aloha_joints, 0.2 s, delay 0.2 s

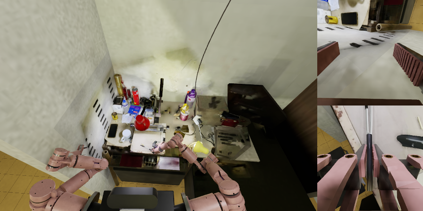R joints -52 85 62 -84 36 81 -12, 428 -42 21, 24 42 -88, 86 -51 -1, 8. L joints 25 110 39 140 -127 133 158, 328 444 177, 55 1 -83, -83 -1 -55, 81. Camera -75 -69 1186, 66 -2 -75, 0 -100 2
[0.434, 1.912, 0.687, 2.448, -2.225, 2.320, 2.756, 1.00, -0.899, 1.489, 1.086, -1.474, 0.632, 1.422, -0.206, 0.10]

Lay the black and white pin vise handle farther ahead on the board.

[0.434, 1.912, 0.687, 2.448, -2.225, 2.320, 2.756, 1.00, -0.871, 1.485, 1.094, -1.514, 0.645, 1.479, -0.179, 0.00]
